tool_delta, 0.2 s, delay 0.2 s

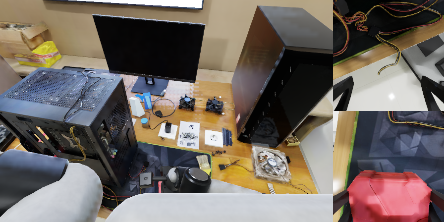R -3 625 204, -28 96 -2, -5 1 100, 82. L -340 597 122, 29 86 41, 82 0 -58, 88. Base. Camera 689, 0 72 70, 100 0 0

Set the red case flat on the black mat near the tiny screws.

R530501516495502518459 L500500500500500500502 B500500500
